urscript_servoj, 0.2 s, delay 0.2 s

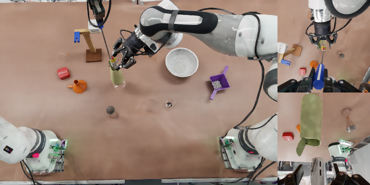R joints 37 19 15 -105 61 131 77, 329 121 300, -36 72 -60, -90 -43 3, 60. L joints -34 1 -18 -71 1 73 16, 333 133 593, 0 0 -100, -92 -39 0, 18. Camera -82 9 1055, 33 0 -94, -1 -100 -1
servoj([0.6488, 0.3354, 0.2631, -1.8255, 1.0628, 2.2850, 1.3373]) # right
rq_move(76) # right
servoj([-0.5912, 0.0191, -0.3191, -1.2473, 0.0142, 1.2690, 0.2795]) # left
rq_move(202) # left

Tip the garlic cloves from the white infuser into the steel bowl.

servoj([0.6506, 0.3415, 0.2675, -1.8201, 1.0687, 2.2944, 1.3419]) # right
rq_move(254) # left
